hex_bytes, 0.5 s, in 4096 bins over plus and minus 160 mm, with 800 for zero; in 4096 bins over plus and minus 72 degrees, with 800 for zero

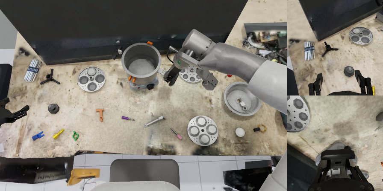R 95 718 345, -21 97 12, -47 1 -88, 30. L -445 679 214, 28 58 76, 94 2 -35, 72. Camera 849, 0 94 34, 100 0 0

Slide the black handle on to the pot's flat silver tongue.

7D07EF8048077E780AFFF800800800800800800000
